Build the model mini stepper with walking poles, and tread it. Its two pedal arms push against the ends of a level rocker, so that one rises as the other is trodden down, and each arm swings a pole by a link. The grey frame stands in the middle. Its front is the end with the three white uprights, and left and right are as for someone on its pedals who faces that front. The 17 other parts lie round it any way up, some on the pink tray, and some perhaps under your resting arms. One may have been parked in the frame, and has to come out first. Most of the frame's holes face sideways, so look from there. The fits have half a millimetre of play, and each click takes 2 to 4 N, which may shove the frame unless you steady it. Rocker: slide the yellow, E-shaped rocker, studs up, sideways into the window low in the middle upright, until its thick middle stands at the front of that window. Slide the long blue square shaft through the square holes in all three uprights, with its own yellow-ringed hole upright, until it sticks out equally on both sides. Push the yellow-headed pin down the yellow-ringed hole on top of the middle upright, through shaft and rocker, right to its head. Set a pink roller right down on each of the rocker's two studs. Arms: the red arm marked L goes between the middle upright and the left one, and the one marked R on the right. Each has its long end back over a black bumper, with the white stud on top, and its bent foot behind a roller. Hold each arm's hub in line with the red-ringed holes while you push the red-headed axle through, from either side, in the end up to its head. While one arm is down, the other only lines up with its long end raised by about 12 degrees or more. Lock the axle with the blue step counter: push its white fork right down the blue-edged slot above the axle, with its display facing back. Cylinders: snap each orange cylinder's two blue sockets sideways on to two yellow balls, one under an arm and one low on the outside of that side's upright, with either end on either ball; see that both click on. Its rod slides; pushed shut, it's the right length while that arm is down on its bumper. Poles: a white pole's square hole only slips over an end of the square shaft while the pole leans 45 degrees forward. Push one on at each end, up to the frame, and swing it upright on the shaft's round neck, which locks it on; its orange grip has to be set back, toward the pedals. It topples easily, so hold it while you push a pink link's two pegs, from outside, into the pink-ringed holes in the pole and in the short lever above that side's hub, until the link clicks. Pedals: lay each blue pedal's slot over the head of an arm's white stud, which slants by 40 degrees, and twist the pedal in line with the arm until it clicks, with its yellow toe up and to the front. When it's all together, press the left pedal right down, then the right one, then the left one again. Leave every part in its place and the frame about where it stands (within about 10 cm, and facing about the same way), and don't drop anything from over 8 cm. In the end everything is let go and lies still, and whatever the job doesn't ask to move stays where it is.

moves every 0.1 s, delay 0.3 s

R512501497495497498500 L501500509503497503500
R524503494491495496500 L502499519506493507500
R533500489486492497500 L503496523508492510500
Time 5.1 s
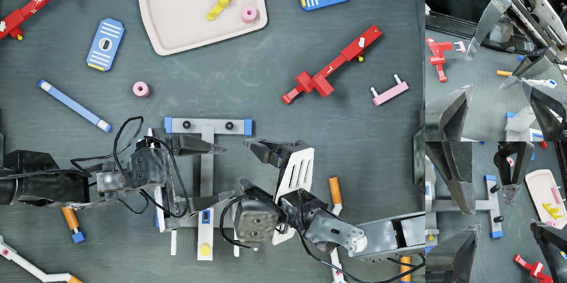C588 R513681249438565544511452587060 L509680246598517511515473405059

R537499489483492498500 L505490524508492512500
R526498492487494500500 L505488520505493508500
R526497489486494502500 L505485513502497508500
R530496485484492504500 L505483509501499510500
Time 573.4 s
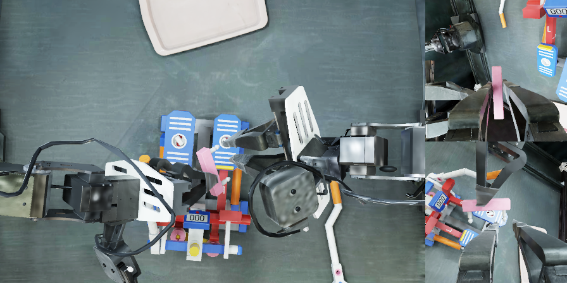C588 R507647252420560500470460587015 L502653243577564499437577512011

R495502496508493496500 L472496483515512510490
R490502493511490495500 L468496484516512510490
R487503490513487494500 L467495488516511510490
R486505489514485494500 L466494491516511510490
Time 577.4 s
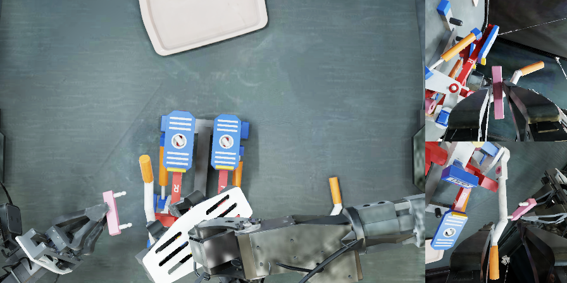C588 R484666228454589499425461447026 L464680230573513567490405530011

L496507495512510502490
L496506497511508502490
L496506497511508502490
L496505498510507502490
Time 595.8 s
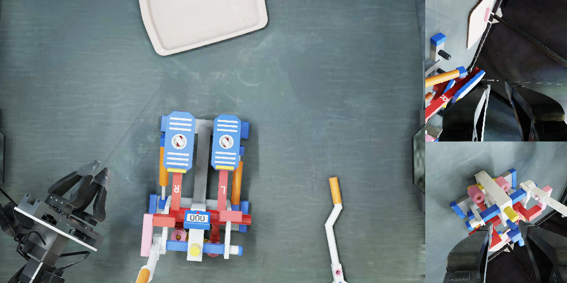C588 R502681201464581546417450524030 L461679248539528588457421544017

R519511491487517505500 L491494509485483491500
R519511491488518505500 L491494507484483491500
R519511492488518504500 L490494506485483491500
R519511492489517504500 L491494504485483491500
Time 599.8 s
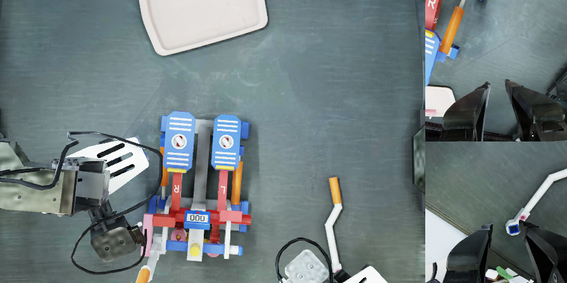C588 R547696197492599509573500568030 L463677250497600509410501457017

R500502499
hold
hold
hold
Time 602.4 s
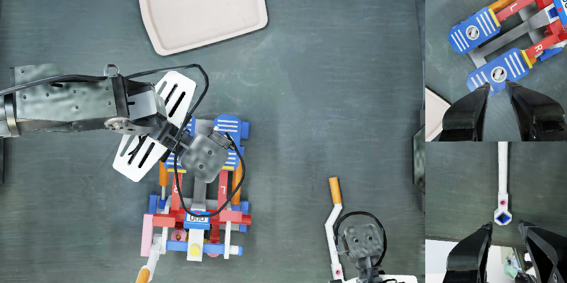C588 R560701197500600501599499517030 L489680259526596485450500413017

L501498501
L501497502
L500498502
hold
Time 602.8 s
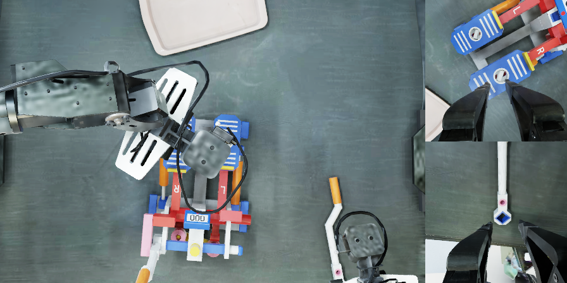C588 R560701197500600501599500517030 L490680259527595484452499412017

hold
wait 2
R500512500 L500499499501501500483
R500524500 L500499499500501500483
R500530500501501500500 L499500499500501500494
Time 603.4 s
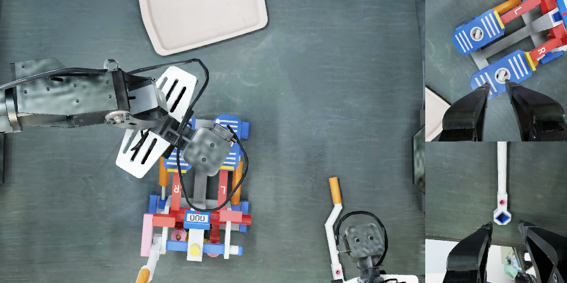C588 R560701197500600501599500517030 L490680260527595484452499412017

R500529499
R501525500 L500508500
R500519501 L500518501
R500516501 L499525502
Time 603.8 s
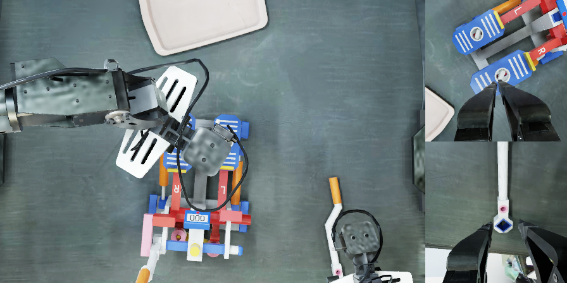C588 R560708197500600501599500516030 L490680260527595484452499412000

R500516502 L498529504
R500511501 L498530505
R500507502 L497530505
R500504502 L496525502500499503500
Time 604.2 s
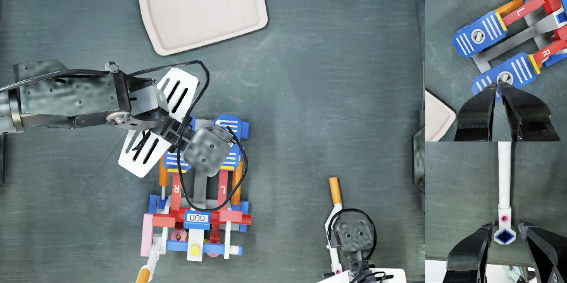C588 R560714197500600501599500516030 L491683260529594484451501413000

R500503502 L495524502500499503500
R500503501 L495523501500499503500
R499502501 L495523501500500503500
R499502501 L495520501499500503500
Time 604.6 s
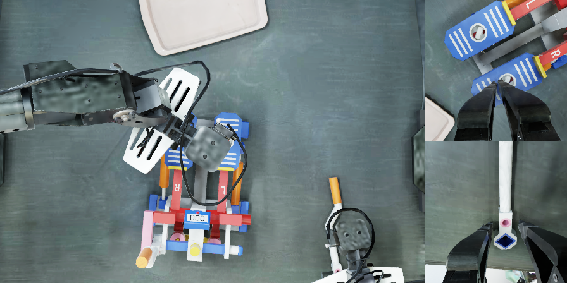C588 R560716197500600501599500516030 L492689261530594485452501412000

L494519500499500503500
L493518500499500503500
L493519500
L492518500499500503500
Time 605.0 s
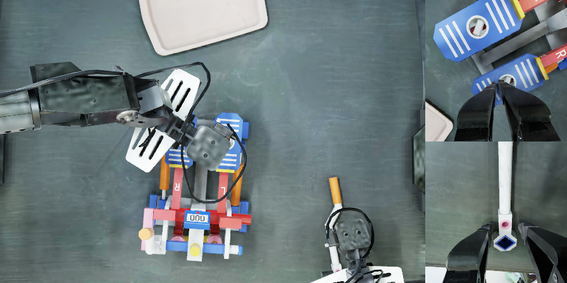C588 R560716197500600502599499517030 L492693262530594485452501412000

L492517500500500503500
R501500501501500500475 L493514501500500503500
R501500500500500500475 L494512500500500503500
R500500500500500500487 L494511500500500503500
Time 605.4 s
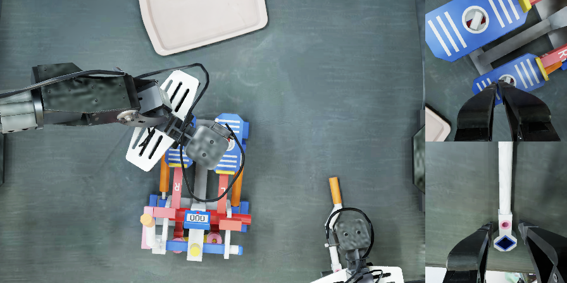C588 R560716197500600502599499517030 L491696262530594485452501412000

R500500499500500500493 L494510500499500503500
R500500500500500500493 L494510500
R500500499500500500493 L494510500
L495507500
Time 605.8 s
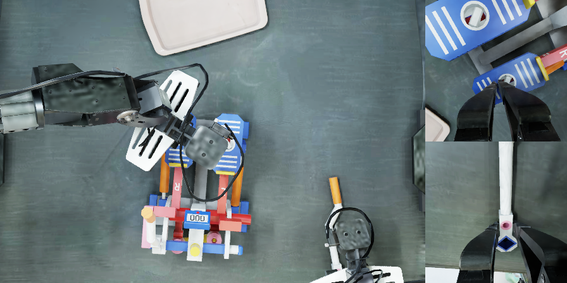C588 R560716197500600502599500516014 L491696262530594485452501412000

L497505500
L497505501
L498504500
L497504500
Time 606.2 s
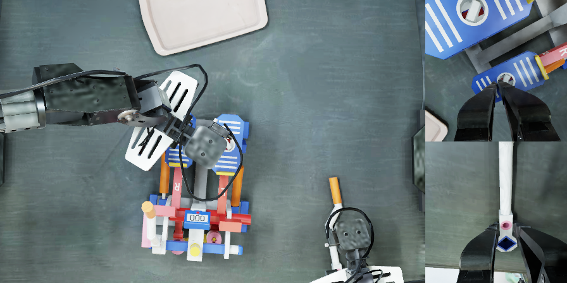C588 R560716197500600502599500516014 L490697262529594484452500412000

L497504501
L498504500
L498504500
L497504500
L498504500
L498503500
L498504500
L498504500
L497504500
R501487500 L499496500
R501474500 L500487500500500500500
R499473498497497502490 L499476499
R499479496495493504490 L499464499
R499485493493489506490 L494455499501500497500
R501488492492486507490 L487455499501500496500
R502491493493486507490 L480457498501500496500
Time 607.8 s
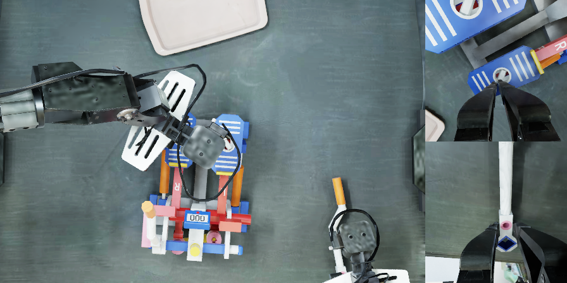C588 R561710197500600502598500518014 L488696261525595483451498413000

R501492494493487507490 L475460498501499497500
R501494495494488507490 L471464497
R501493495494488508490 L474464492500498496500
R502493495494488508490 L476464486500498494500
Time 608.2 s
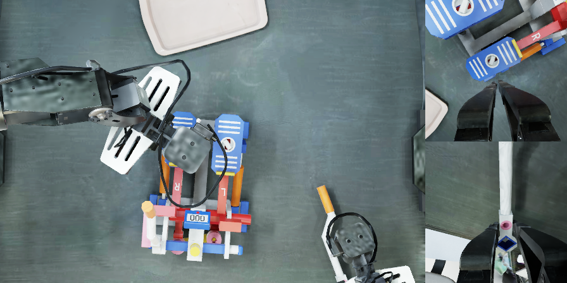C588 R560706194492599493594510533014 L483683261527595484451499413000

R502493495494488508490 L478464481500498493500
R502493495495488508490 L489465473499498491500
R501492496495489509490 L499466468498498490500
R502492496495488509490 L504467466497498489500
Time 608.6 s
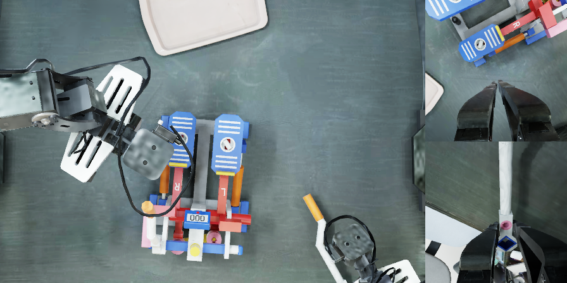C588 R560704192485598484587521546014 L473672258530594485453501411000

R501495498497492506490 L505475475498499491500
R501495497497492506490 L506474475497499490500
R502494497497490508490 L507471472495498489500
R501492497496489509490 L507467468495498488500
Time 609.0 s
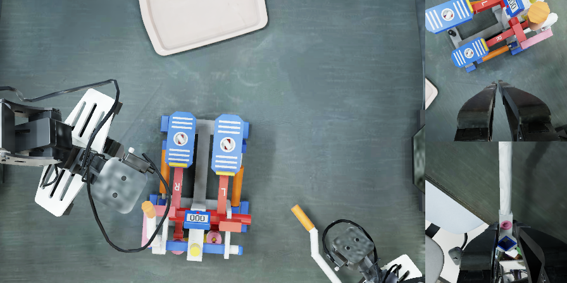C588 R560702191478595476577532555014 L471663249539591484457503410000

R500491496495488511490 L507469463493499488500
R500490496496487513490 L507469461492500487500
R500492497497490510490 L506475469493501489500
R499494496497490510490 L508485466492503489500
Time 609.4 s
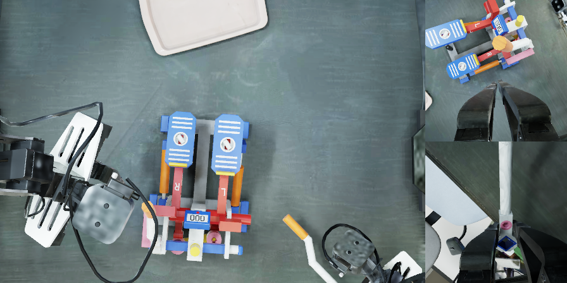C588 R560699190473591470567541563014 L472656240548585481460502408000

R497495494497490511490 L510494462490504490500
R495495493497491511490 L510499458489505491500
R494497491498491511490 L509503458489504490500
R492497489498490511490 L509509458488503491500
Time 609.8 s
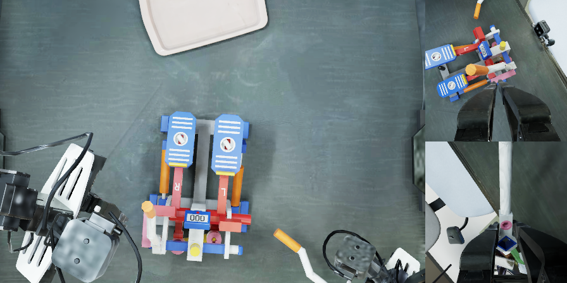C588 R560697188466586462552551569014 L475651229558577473459499409000

R490498489498490512490 L509511457488503490500
R494501493499494508490 L506506469491502493500
R491502493500495509490 L504510471491500493500
R487502491500493512490 L503515469489498491500
